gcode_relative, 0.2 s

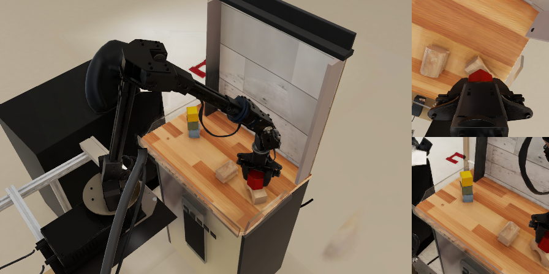R 276 -145 64, -1 -2 -100, 40 -92 1, 38. Camera -154 -444 728, 47 51 -72, 73 -68 -1

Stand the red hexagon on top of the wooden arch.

G91 G1 X0.2 Y0.0 Z-5.7 A0.0 B0.0 C0.0 S0.0
